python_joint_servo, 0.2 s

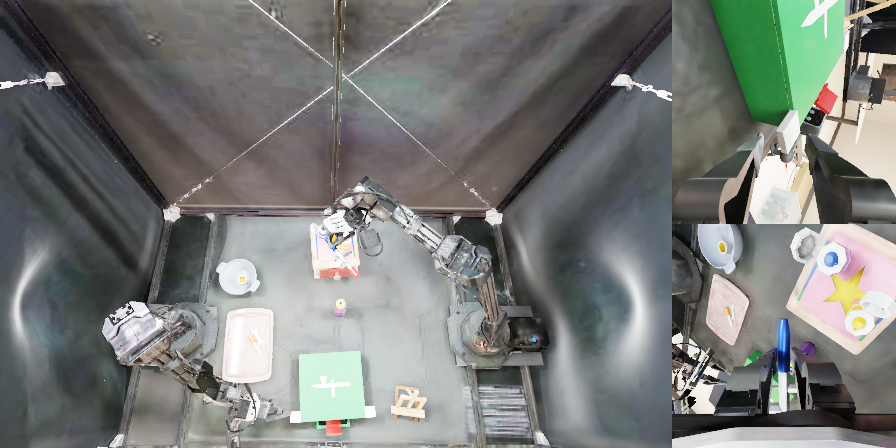R joints -36 29 -39 29 97 -156, 215 2 244, -36 32 -87, 45 -76 -47, 12. L joints -48 8 58 -43 -41 107, -219 137 67, -25 -84 -47, -13 -46 88, 31. Camera -204 20 1248, 43 -2 -90, 0 -100 2
right.servo_j([-0.633, 0.498, -0.685, 0.514, 1.685, -2.715])
right.gripper.move(0.012)
left.servo_j([-0.835, 0.148, 1.018, -0.756, -0.719, 1.867])
left.gripper.move(0.031)

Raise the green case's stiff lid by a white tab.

right.gripper.move(0.000)
left.servo_j([-0.786, 0.219, 0.962, -0.696, -0.736, 1.830])
left.gripper.move(0.030)
